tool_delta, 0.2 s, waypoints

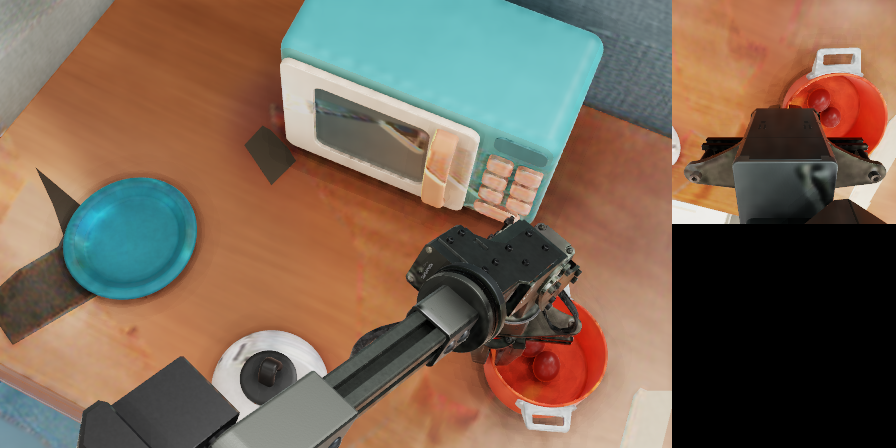R 110 727 233, 1 100 1, 99 -1 -11, 6. Camera 768, 0 91 41, 100 0 0

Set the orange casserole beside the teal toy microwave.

R501499501501500499515
